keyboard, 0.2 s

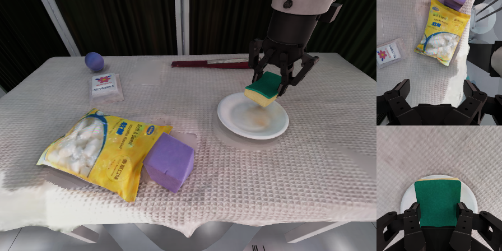R 187 239 347, 0 100 0, 67 0 -74, 49. L -278 18 234, 2 100 -2, 2 -2 -100, 85. Camera 319, -1 74 68, 100 2 0

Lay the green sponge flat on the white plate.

R> a18 f5 s17 x40
